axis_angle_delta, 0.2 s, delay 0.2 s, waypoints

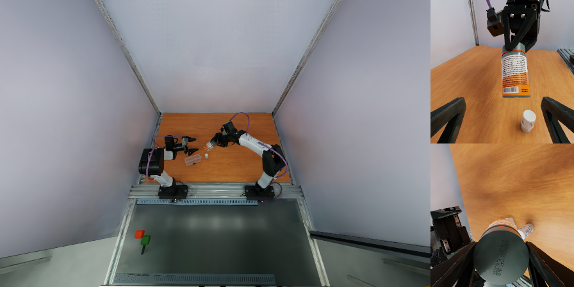R 317 11 165, 17 69 -70, -14 -69 -72, 50. L 303 154 156, 25 -96 -8, -97 -25 -1, 82. Camera -162 6 967, 50 0 -86, 0 -100 0

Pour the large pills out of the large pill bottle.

right position: 1.2 -0.8 2.0; rotation: 0.80 0.11 -0.59 6.4; gripper: 0.8
left position: 0.0 -2.0 -0.6; rotation: 0.19 0.58 -0.79 2.3; gripper: 8.1
